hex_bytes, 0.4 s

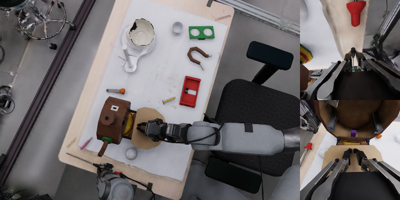R -38 954 13, -71 70 13, 18 0 98, 20. L -219 1015 -163, -43 89 15, -35 -1 -94, 12. Camera 1037, 1 99 13, 100 -1 0

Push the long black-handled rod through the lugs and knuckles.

800800800800800800FFF87683274D927774B42FFF
